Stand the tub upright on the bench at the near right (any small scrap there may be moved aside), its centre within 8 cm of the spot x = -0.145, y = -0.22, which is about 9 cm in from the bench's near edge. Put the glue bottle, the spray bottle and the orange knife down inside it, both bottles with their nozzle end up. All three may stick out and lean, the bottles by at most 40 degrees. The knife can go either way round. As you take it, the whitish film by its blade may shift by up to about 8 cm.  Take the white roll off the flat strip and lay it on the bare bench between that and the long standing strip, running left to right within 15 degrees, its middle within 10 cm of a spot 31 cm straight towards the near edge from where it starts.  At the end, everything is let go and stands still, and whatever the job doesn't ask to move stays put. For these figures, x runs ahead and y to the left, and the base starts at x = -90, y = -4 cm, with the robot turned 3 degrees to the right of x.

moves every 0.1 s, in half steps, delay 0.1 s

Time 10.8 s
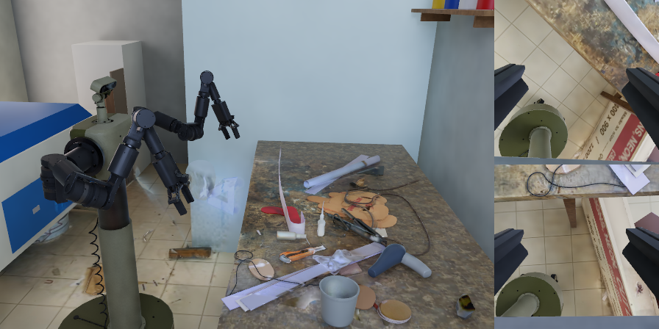C521 R449671582541591494486500401079e386644550 L483670785539592494557471423079e435654769 E500526

R499476494 L498482500492484503500
R501472496500502498500 L500476498492482501500
R501484496 L500486498494488503500
R501496496 Le504498510
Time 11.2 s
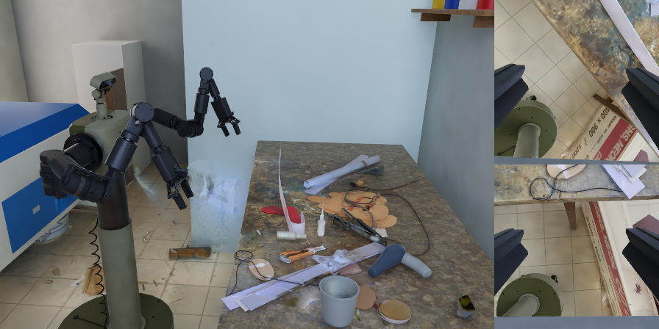C521 R449666582542591494486500401079e385639549 L483665785539592494565468432079e435651769 E500526

R501500494 L496506499
R501502496 L496506499
R501502496 L498506498
R501502496 L498506498
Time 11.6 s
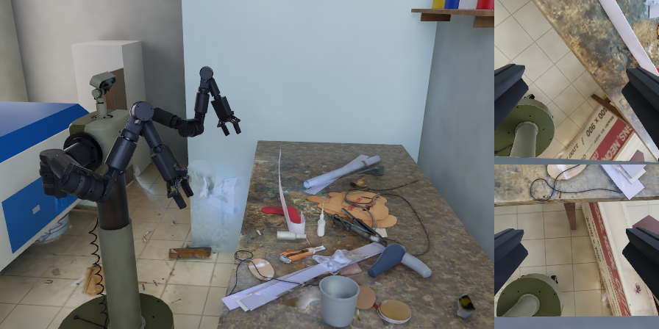C521 R449666582542591494486500401079e385639549 L483665785539592494565468432079e435651770 E500526

R501502496 L498506498
R501502494 L498506498
R499502496 L496506499
L498504500
hold
L498504498
L498504498
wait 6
B505499500
B510499501
B515498501
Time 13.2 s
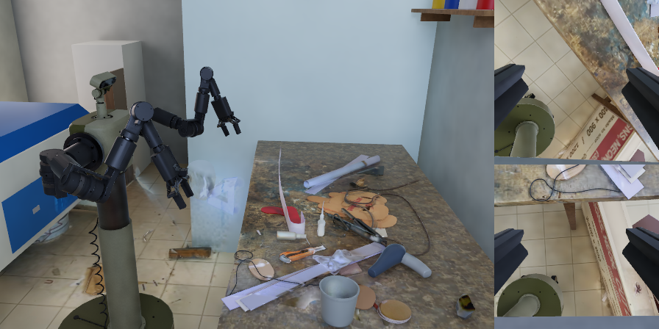C521 R449666581542591493485500401079e386639549 L483666785538592494566468432079e436651770 E500526

B518498502
B519497502
B519497502
B519497502
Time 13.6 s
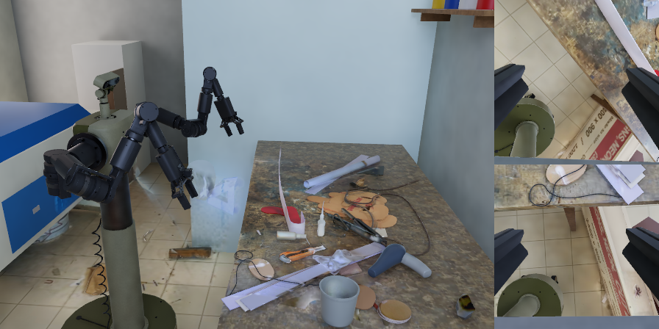C521 R454666580542591493485500401079e390639548 L488666784538592494566468432079e441651769 E500526

B519497502
B519497502
B519497503
B519497503
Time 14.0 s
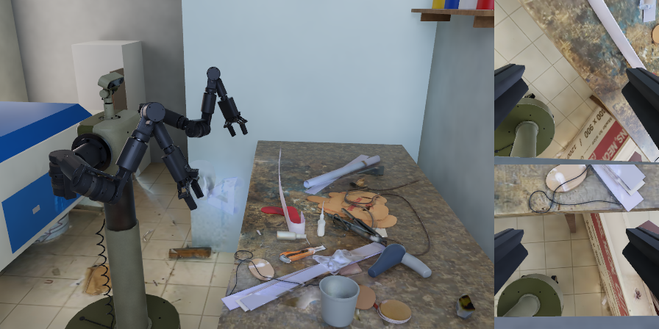C521 R459666579542591494486500401079e396639547 L492666783538592494566468432079e445651768 E500526

B519498502
B519498502
B519498502
B519497503
